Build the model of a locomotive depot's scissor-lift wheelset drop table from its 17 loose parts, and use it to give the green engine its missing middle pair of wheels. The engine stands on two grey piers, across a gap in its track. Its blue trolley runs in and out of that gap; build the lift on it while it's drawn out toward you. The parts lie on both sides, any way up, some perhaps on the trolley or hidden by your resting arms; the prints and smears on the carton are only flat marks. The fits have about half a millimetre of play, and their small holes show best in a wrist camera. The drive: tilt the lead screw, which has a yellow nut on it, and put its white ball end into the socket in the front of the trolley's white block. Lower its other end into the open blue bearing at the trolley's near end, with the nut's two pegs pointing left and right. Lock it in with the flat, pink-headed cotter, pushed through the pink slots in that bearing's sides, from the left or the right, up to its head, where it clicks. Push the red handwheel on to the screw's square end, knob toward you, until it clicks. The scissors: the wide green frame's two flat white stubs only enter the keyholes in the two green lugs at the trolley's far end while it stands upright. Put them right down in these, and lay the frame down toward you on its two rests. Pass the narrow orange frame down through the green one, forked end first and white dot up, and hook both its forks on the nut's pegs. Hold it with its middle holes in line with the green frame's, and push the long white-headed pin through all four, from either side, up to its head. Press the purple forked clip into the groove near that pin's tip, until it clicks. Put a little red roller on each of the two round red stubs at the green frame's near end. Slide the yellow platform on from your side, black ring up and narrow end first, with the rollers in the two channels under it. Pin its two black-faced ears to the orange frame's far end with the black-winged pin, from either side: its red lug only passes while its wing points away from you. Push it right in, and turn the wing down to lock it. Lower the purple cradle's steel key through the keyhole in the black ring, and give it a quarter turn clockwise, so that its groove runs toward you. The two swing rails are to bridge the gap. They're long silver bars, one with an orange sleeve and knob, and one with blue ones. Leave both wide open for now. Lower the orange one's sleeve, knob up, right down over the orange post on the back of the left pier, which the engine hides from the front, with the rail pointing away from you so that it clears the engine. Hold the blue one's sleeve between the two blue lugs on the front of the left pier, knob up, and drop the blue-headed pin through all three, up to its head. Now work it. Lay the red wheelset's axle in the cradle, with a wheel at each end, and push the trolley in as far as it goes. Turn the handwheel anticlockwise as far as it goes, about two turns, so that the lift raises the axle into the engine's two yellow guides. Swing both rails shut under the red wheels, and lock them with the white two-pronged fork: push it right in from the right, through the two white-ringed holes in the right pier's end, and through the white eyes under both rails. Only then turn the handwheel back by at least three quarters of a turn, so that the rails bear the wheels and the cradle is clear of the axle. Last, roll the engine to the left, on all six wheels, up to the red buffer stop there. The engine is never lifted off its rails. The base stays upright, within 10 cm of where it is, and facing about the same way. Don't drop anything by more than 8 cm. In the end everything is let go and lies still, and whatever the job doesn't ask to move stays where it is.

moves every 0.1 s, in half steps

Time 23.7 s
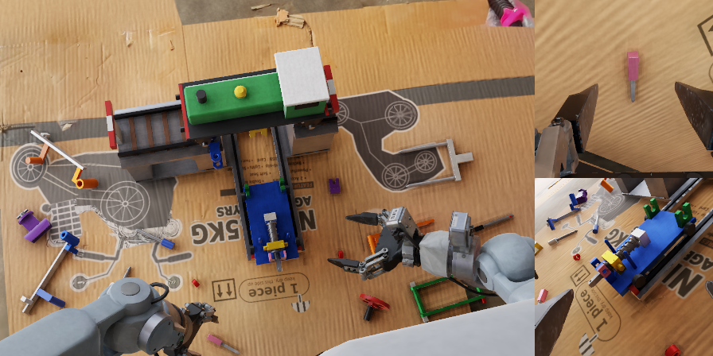C573 R524777305412542522539541582102e617687225 L469789261528596491548494588062e391662222

L486500505
L491500502
hold
hold
hold
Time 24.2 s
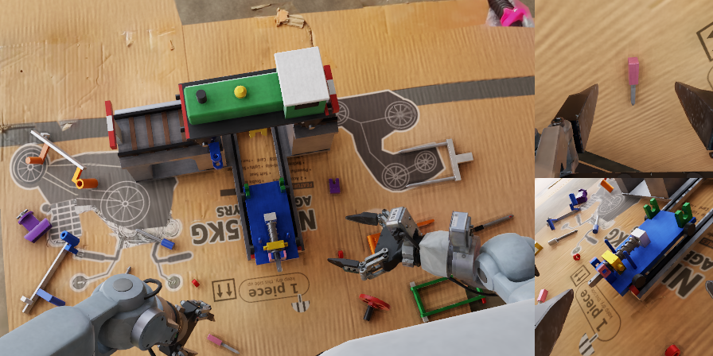C573 R524777305412542522539541582102e617687225 L467789261529595491547494588062e391662222

L500506498497500495470
L502512499494500490470
L497512503496500493479
L499512506498500493494
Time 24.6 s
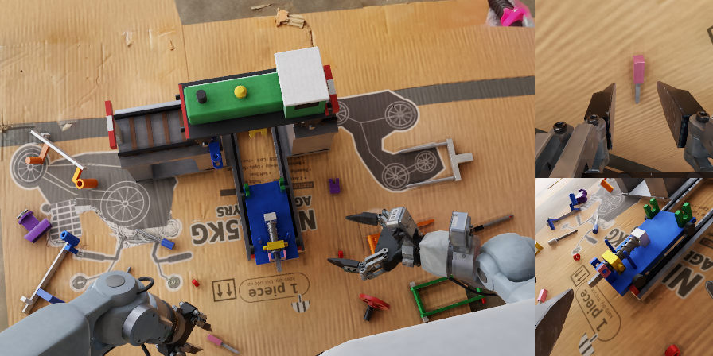C573 R524777305412542522539541582102e617687225 L468791260534593487548495588034e392663222

L500512506498500491500e509516490
L499512504498500493500e512518486
L500514500498500493500
L504514501496500493500
